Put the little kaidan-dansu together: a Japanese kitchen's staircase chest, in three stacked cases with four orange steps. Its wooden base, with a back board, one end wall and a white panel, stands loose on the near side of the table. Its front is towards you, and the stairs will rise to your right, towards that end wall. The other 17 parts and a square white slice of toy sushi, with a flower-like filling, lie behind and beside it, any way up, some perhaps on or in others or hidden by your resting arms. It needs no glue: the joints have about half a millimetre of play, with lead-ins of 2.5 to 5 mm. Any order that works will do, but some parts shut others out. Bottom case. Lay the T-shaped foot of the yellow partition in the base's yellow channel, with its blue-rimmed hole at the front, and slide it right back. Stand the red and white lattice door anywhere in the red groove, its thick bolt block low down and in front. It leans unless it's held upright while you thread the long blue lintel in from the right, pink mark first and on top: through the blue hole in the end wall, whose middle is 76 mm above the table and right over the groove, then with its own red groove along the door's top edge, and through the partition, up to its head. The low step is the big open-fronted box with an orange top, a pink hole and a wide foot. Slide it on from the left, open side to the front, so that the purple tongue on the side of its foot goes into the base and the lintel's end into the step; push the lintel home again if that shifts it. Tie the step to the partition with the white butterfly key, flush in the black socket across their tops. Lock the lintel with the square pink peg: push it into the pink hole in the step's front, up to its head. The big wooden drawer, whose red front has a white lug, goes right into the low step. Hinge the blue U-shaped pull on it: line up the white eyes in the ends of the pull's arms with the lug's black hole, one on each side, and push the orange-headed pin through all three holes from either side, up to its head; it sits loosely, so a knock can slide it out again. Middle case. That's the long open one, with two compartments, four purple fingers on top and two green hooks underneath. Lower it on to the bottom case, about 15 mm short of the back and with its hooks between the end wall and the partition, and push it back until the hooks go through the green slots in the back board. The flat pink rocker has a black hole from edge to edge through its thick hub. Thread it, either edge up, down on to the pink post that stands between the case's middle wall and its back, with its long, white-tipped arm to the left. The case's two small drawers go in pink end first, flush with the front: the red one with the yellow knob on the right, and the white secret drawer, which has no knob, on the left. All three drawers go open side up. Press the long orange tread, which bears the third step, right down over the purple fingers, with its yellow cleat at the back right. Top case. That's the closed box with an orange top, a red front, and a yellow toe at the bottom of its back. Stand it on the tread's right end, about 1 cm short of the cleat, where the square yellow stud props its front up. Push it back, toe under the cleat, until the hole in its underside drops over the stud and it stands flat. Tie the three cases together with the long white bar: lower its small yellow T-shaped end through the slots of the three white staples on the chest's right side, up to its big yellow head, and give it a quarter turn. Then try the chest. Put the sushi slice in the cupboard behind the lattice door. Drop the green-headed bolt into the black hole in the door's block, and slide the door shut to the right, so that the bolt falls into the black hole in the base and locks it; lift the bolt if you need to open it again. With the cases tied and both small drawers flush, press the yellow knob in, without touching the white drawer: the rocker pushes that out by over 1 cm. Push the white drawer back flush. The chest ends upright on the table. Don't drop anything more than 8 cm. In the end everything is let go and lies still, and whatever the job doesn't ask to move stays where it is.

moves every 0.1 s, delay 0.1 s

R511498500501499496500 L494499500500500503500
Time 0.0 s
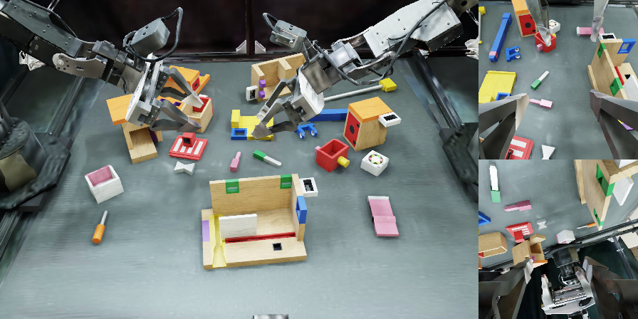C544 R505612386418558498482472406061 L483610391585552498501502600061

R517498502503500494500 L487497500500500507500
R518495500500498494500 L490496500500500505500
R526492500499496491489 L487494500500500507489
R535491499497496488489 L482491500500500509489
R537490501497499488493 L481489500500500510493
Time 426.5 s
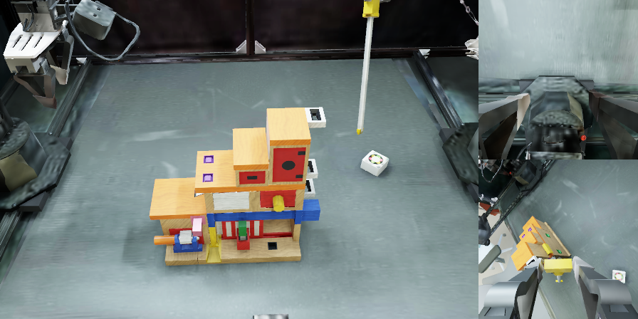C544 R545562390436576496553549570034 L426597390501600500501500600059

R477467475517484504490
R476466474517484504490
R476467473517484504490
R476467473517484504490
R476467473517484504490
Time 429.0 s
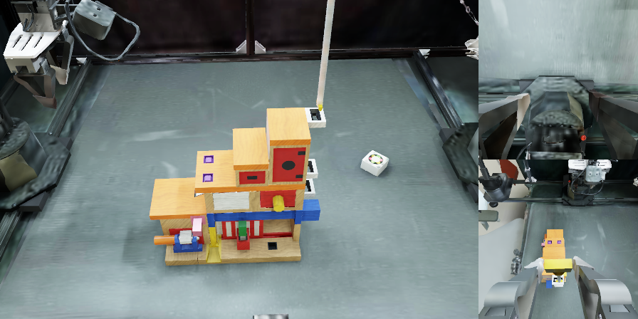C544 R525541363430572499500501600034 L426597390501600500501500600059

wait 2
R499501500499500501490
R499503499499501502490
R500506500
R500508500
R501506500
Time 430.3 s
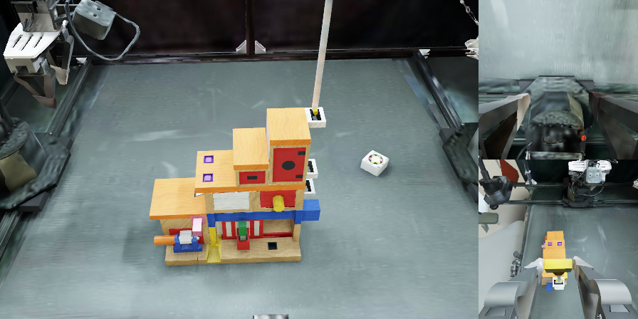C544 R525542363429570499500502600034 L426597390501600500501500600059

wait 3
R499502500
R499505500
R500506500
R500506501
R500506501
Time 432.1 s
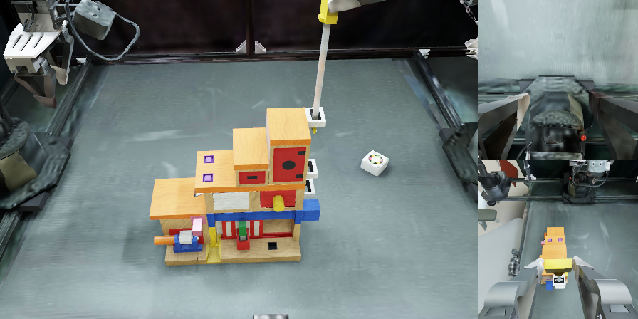C544 R525550362429570499500502600034 L426597390501600500501500600059

R500507501
R500507501
R500507501
R499507501
R499507501
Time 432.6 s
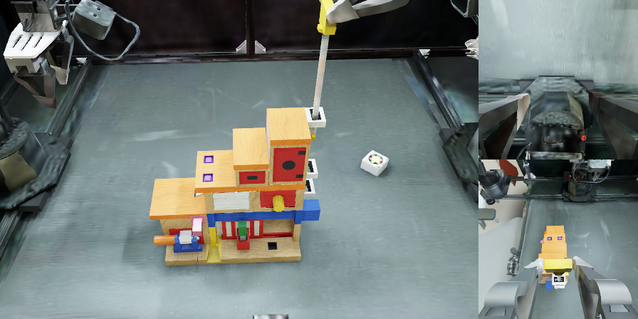C544 R525553362429570499500502600034 L426597390501600500501500600059

R499508501
R500508501
R499507501
R499508501
R499507501
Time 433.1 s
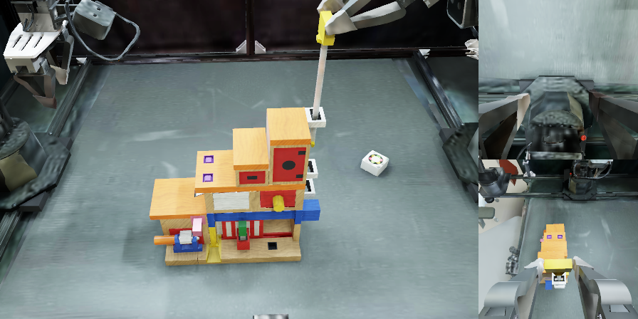C544 R525556362429570499500502600034 L426597390501600500501500600059

R500507501
R499508501
R499507501
R500507500
R500507501
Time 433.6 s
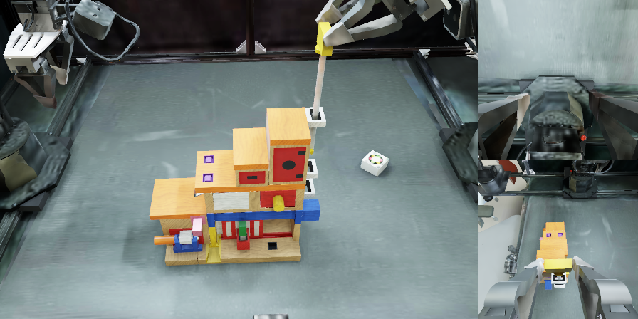C544 R525560362429570499500502600034 L426597390501600500501500600059

R500507500
R499508500
R499508500
R500508500
R500507500
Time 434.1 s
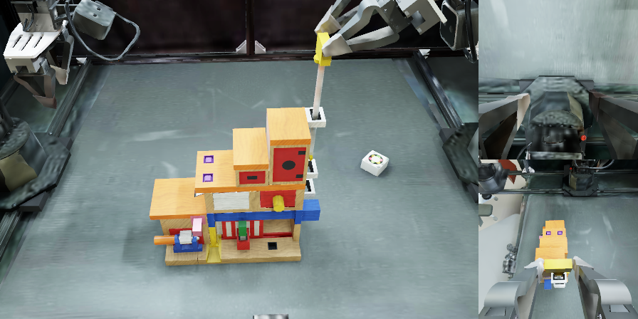C544 R525563362429570499500502600034 L426597390501600500501500600059

R500507500
R499507500
R499508501
R500508500
R500507500
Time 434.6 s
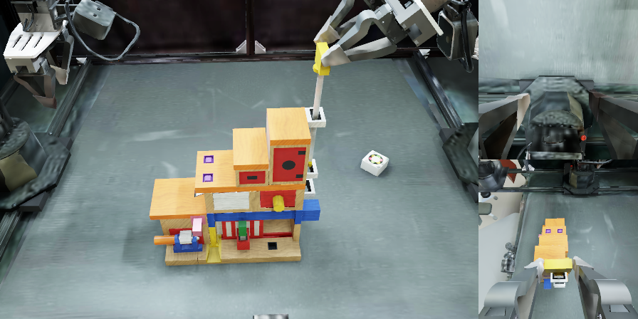C544 R525566362429570499500502600034 L426597390501600500501500600059

R499507501
R499508500
R499507500
R500508501
R499508500
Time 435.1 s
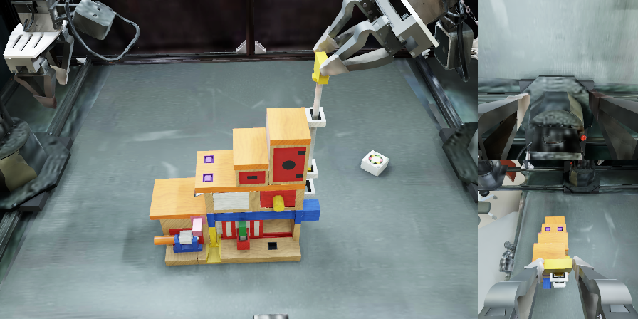C544 R525569362429570499500502600034 L426597390501600500501500600059

R500507500
R499508500
R499509500
R500508500
R499508500
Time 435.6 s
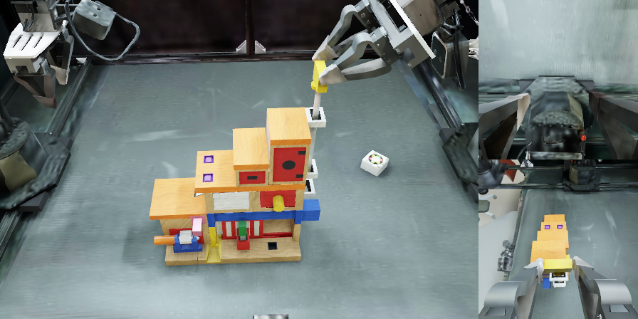C544 R525573362429570499500502600034 L426597390501600500501500600059

R499509500
R499508500
R499509500
R499509500
R498510500
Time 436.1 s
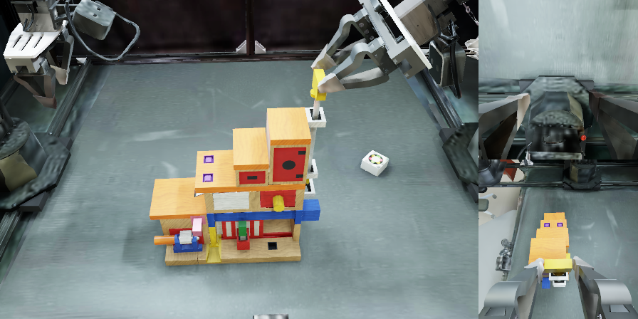C544 R525575362429570499500502600034 L426597390501600500501500600059

R498510500501501499490
R498508500
R499509499
R499509500
R499509500
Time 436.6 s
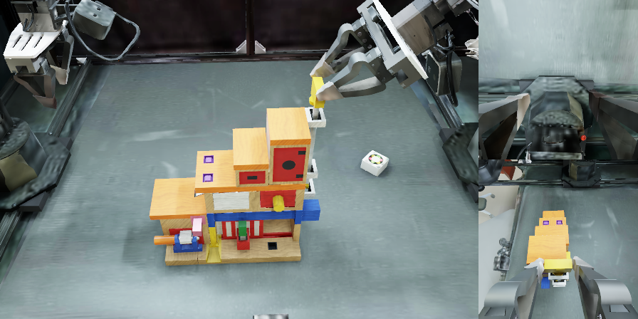C544 R524579362429570499501502600034 L426597390501600500501500600059

R499510499
R499510500
R499509500
R499509499
R499510499
